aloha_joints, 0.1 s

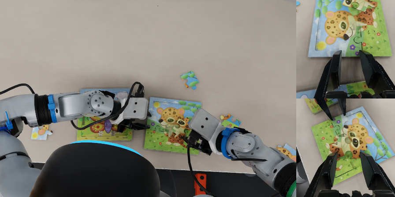R joints -75 -100 106 -33 60 2 20, 197 -130 40, 26 64 -72, 92 -40 -2, 38. L joints -58 52 -72 -19 -49 27 -22, 215 -20 14, 1 -75 -67, -100 -2 1, 29. Camera 64 -44 672, 31 4 -95, 14 -99 0
[-1.014, 0.915, -1.263, -0.323, -0.849, 0.478, -0.376, 0.36, -1.302, -1.753, 1.842, -0.580, 1.042, 0.030, 0.353, 0.47]

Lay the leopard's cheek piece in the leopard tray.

[-1.010, 0.919, -1.278, -0.317, -0.852, 0.500, -0.379, 0.37, -1.360, -1.633, 1.796, -0.447, 0.984, 0.020, 0.522, 0.43]
